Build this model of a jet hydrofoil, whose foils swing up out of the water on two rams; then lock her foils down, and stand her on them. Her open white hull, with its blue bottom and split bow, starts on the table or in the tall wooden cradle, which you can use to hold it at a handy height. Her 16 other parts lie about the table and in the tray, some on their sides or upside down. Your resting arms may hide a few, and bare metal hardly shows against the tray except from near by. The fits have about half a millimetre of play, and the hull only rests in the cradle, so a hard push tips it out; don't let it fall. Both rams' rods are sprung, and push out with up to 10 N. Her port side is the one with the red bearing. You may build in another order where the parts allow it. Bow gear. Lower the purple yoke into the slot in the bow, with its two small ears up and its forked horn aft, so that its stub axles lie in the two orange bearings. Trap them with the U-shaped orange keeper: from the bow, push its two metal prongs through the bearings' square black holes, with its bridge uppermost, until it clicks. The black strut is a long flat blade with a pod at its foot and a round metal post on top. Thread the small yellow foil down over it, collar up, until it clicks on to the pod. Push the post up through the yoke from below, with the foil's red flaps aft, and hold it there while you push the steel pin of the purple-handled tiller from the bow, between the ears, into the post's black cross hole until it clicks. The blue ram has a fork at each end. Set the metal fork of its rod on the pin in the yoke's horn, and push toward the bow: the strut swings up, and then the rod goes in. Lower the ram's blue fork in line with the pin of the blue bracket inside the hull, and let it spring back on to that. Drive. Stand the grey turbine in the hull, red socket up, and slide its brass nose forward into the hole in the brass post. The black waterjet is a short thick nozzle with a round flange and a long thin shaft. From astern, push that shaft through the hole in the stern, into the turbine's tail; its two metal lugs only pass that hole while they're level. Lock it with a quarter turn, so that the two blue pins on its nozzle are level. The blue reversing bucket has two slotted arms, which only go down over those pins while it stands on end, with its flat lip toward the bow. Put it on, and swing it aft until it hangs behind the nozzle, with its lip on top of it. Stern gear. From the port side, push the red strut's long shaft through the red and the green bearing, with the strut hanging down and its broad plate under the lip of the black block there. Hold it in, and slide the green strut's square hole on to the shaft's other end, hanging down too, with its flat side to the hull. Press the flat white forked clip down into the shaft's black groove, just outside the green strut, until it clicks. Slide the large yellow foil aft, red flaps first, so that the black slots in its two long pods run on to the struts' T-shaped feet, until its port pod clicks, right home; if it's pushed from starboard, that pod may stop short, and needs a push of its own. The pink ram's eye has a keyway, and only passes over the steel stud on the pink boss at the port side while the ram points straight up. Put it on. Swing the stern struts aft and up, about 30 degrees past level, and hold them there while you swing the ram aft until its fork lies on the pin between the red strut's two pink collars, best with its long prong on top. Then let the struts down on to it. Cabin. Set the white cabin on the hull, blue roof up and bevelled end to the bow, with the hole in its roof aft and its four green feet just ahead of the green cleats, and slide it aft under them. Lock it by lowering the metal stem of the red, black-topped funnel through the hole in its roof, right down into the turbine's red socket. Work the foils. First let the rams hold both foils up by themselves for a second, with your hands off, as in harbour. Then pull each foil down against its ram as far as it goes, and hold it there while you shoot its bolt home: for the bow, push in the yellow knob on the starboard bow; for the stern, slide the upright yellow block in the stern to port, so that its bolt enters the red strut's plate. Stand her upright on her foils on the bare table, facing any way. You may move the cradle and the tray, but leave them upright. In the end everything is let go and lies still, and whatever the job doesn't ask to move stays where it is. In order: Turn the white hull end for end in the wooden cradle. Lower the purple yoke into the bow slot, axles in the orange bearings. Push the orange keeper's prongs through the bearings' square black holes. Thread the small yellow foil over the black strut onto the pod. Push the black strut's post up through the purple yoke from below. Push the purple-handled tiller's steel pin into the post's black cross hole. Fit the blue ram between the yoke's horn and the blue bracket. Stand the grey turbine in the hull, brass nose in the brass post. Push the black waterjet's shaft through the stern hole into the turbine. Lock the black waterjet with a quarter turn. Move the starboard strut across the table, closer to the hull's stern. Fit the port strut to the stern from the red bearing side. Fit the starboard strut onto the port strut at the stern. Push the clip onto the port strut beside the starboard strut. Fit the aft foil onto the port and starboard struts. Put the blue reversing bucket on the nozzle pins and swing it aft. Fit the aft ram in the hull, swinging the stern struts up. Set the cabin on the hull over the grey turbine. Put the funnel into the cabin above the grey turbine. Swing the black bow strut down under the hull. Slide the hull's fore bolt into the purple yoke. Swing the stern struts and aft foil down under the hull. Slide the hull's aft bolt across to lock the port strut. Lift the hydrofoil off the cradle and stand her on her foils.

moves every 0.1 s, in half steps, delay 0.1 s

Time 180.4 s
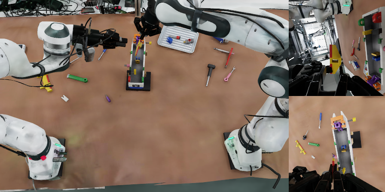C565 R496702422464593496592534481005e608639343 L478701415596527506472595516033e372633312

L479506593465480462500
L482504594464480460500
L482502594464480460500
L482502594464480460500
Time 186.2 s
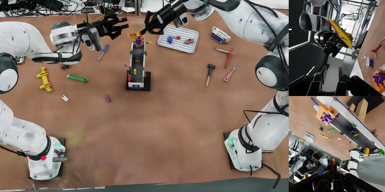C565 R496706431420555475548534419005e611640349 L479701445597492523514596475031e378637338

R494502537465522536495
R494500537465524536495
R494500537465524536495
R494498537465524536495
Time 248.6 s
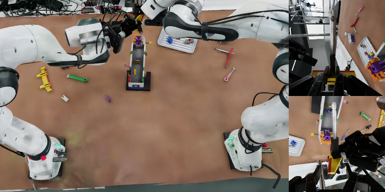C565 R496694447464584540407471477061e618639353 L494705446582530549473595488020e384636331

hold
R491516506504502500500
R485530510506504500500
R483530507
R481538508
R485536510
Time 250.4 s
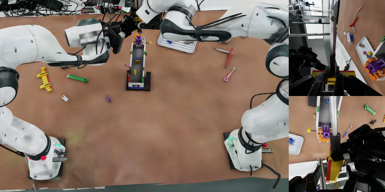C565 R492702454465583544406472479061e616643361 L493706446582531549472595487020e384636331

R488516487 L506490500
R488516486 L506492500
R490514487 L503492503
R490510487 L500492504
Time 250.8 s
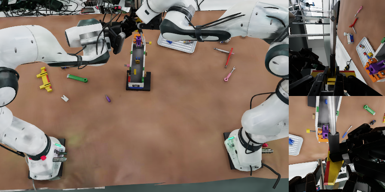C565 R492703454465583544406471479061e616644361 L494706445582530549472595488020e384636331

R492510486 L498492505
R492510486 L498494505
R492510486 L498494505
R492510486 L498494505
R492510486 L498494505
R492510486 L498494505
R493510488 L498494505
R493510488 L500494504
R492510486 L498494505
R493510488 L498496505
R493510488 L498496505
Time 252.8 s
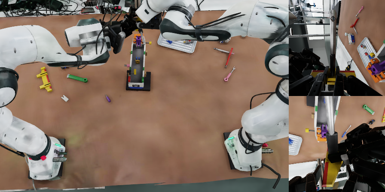C565 R491702454464582544407471479061e616644361 L494705445582529548473596489020e384636331

R505498476 L498504505
R505498476 L498504505
R505498476 L498504505
R505498476 L498504505
R504502477 L498504505
R504504477 L498504505
R502508478 L498504505
R500512478 L498504505
R499514477 L498504505
R497518477 L498504505
R497518477 L498504505
R497518477 L498504505
R497518477 L498504505
R497518477 L498504505
R497518477 L498504505
R497518477 L498504505
R497518477 L498504505
R497518477 L498504505
R497518477 L498504505
R497518477 L498504505
R497518477 L498504505
R497518477 L498504505
R497518477 L498504505
R497518477 L498504505
R497518477 L498504505
R497518477 L498504505
R497518477 L498504505
R497518477 L498504505
R500512474 L498504505
R504506472 L498504505
R505500470 L498504505
R508494467 L498504505
R508494467 L498504505
R508494467 L498504505
R508496467 L498504505
R508496467 L496506506
R509496468 L496506506
R511496468 L496506506
R509496468 L496506506
R511496468 L496506506
R509500468 L496506506
R508502471 L496506506
R506506472 L496506506
R505508474 L496506506
R503512475 L496506506
R501514476 L496506506
R500518478 L496506506
R498520479 L496506506
R498520479 L496506506
R498520479 L496506506
R500520478 L496504506
R501520480 L498504505
R501518480 L498504505
R501518480 L498504505
R501518480 L498504505
R501518480 L498504505
R501518480 L498504505
R501518480 L498504505
R501518480 L498504505
R501518480 L498504505
R501518480 L498504505
R501518480 L498504505
R501518480 L498504505
R501518480 L498504505
R501518480 L498504505
R501518480 L498504505
R502504488499498498500 L498504505
R504490498500500500500 L498504505
R506488498495498498500 L498504505
R506486498492498497500 L498504505
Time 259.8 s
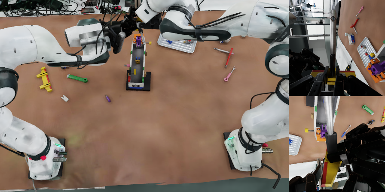C565 R491702454464582544407470479061e616644362 L494705445583529548473596489020e384636331

R506490493485496495500 L497506503
R504494490481492495500 L500508500
R504498488476490495500 L503510497
R504498488476488495500 L503510497
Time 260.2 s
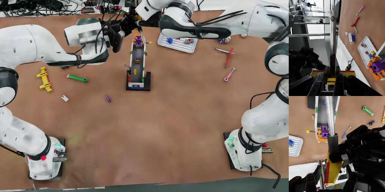C565 R491701454465584541406471481061e616645363 L494704446582529549473596489020e384636331

R503500486474488493500 L505510496
R501498487474486495500 L505510496
R500496485474486495500 L505510496
R500496485474486495500 L505510496
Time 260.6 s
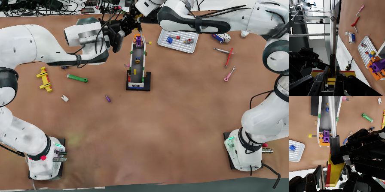C565 R492702453467589531406472481061e615647366 L493704446582529549473596489020e384636331

R498498486477488496500 L504510494
R497500486480488498500 L504510494
R494502490485490500500 L504510494
R494504491487490501500 L504510494
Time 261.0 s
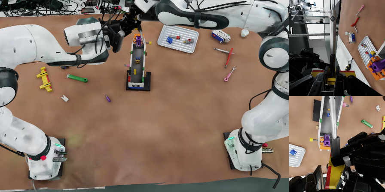C565 R492703452469592523406473481061e613650370 L493704446582529549473596489020e384636331

R497504493492492501500 L505510496
R500504494494492500500 L505508496
R500498494494492500500 L505508496
R501492493496492500500 L505504496
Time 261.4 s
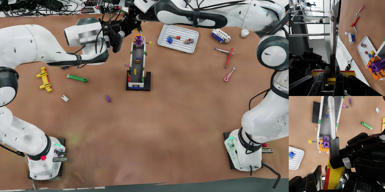C565 R491706452468593520406472481061e613652372 L493705446582529549473596488020e384636331

R501490493496492500500 L505504496
R501488493496492500500 L505504496
R503488492496494500500 L505504496
R503486492496494502500 L505504496
R503486492496494502500 L505504496
R503486492496494502500 L505504496
R503486492496494502500 L505504496
R503486492496494502500 L505504496
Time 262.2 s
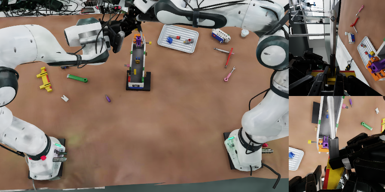C565 R490706452468593520406472481061e613652373 L494705446582529549473596488020e384636331

R504486494496494502500 L503502497
R505488496497494499500
R507490497
R507494495
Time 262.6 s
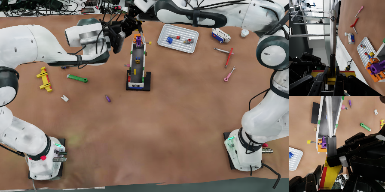C565 R490706452467593519406471479061e613652373 L494705446582530548473595488020e384636332

R505494496
R505496496
R506496498
R507496497
R507496497
R507496497
R507496497
R507496497
R506494500
R504494500
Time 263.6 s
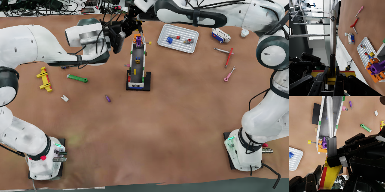C565 R490705451468593518406472479061e612652373 L494705446582530548473595488020e384636332

R504496500
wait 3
R502500499
R501502502
R502502504
R500502506
R501502508
R499502509
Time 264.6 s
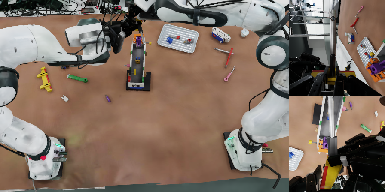C565 R491705452468593518406472478061e612652373 L494705446582530549473595488020e384636332

R499504509
R499504509
R499504507
R499504507
R499504507
R499504507
R498504505
R497502503
hold
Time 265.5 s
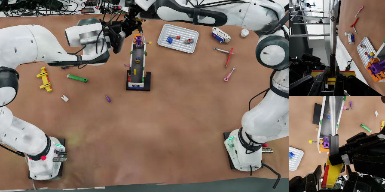C565 R491705453468593517407472479061e612653373 L494705446582530549473595488020e384636331

hold
hold
hold
hold
hold
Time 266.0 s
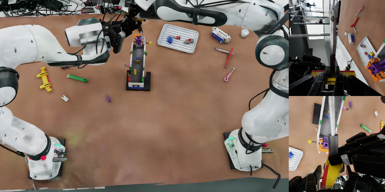C565 R491705452468593517407472478061e612653373 L494705446582530549473595488020e384636331

hold
hold
hold
R503500501500500500460
R503500501500500500460
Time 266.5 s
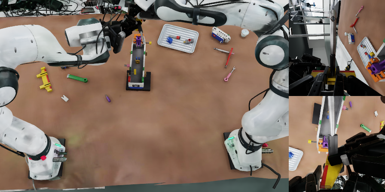C565 R490705452468593517407472478060e612653373 L494705446582530549473595488020e384636331

R503500501500500500460
R503500501500500500460
R503500501500500500460
R503500501500500500460
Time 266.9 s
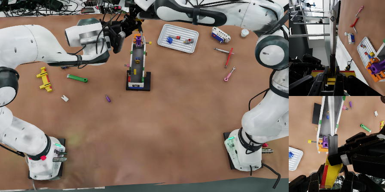C565 R490705453468593517407472478048e612653373 L494705446582530549473595488020e384636331

hold
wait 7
L500500500500500500514
L498500501500500500510
L498500501500500500510
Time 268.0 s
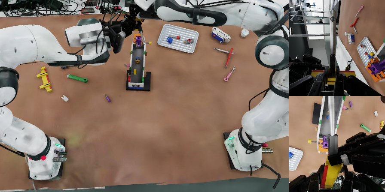C565 R491705453468593517407472478048e612653373 L494705446582530549473595488022e384636331

L500500500
R496500495
R494500491
R494500491
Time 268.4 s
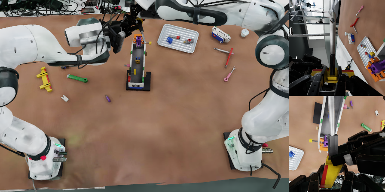C565 R491705453468593517407472479048e612653374 L494705446582529549473595488029e384636331

R495500493
R496500495
R496500495
R496500495
R496500495
R496500495
R496500495
R496502495 L474494485
R497502497 L449486471503502501500
L426478457
L432476456
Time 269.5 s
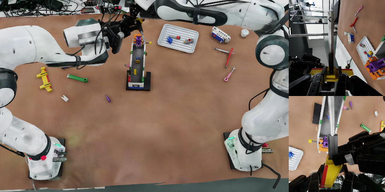C565 R491705453468593517407471478048e612653373 L491705445582530549472595489029e383636329

L431490446510518503500
L432510439516532507500
L442534444521542509500
L449550449522546511500
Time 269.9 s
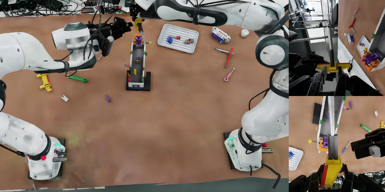C565 R491705453468593517407472478048e612653374 L482703439585528545469595498029e378633320

L462556455525546514500
L472556457528548515500
R526502485496502500490 L479550463525544514500
R554502474491504499490 L483546470522540511500
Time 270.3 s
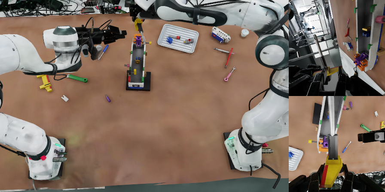C565 R491705453468593517407472478048e613653373 L476709433591528530465592518029e376633319

R582502462487504499490 L486546476519536510500
R581498467489504500490 L491540482512528508500
R593496462490504497490 L491542484512528508500
R597498456490504497490 L491542482513528510500
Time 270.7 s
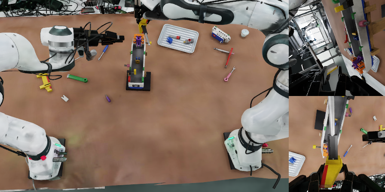C565 R497706449467594511407469481048e618650372 L474714429594529520465588533029e375633321

R603502450488504496490 L487544479515532511500
R587504460492506497490 L490538485510526509500
R593506462493506494490 L488540487512528508500
R594508460491506495490 L488542486512530508500
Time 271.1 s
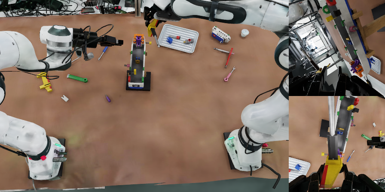C565 R508705443466594504407467483048e625644364 L472718427594532512466583544029e375634323

R603508456490506496490 L487544484515532509500
R591508469493506494490 L490538491509526507500
R596512472494508491490 L490538491510528509500
R596514470494510490490 L489540489512530508500
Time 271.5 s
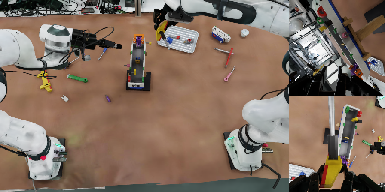C565 R519705437465593496408464486048e627639353 L470722424594535504469578554029e375634326

R606516468493510488490 L486542486515534509500
R591516485502512484490 L488536492509528507500
R588510488503512486490e431498390 L487538490510528509500
R587500480501510491490e478496418 L487540488510530509500
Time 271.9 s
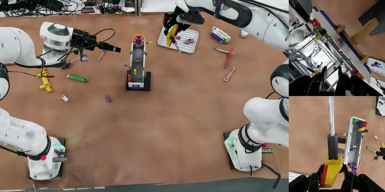C565 R531707431467594488406466489048e618635337 L469725422592538496473572564029e376635329

R591496469493508499490 L485544484513532510500
R569492474493506505490 L485536489509526507500
R571490473491506506490 L483538490510528509500
R575490467491506506490 L481540486511530511500
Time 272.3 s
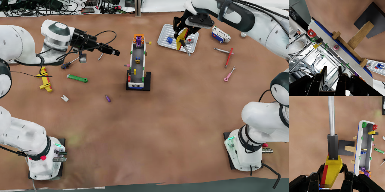C565 R543709427471595486405470493048e618634330 L468729420590542489478565572029e376635332

R586488456489506505490 L481544484513534510500
R572484464493504503490 L485536489507528508500
R577484462494504502490 L482538488508528510500
R582482458494504502490 L479542487510530509500
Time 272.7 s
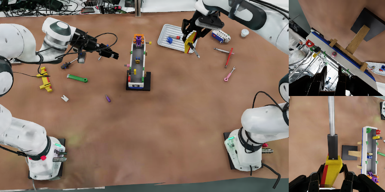C565 R552710423470593479405469498048e623634329 L466733417587546482485559580029e376636334

R593484451492504501490 L478544483513532510500
R576484458494504502490 L480536489508526510500
R578484458493504505490 L480538489508528510500
R581484454491504506490 L479540485511530511500
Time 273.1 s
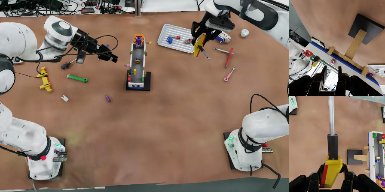C565 R563710418471592473404471501048e629633326 L464737415583551477492551585029e377636336

R591486448489504505490 L478544483513534510500
R573486457493504505490 L481538486508528510500
R572486455491504506490 L483538485508528510500
R575488450488506507490e552504459 L482540483509530511500
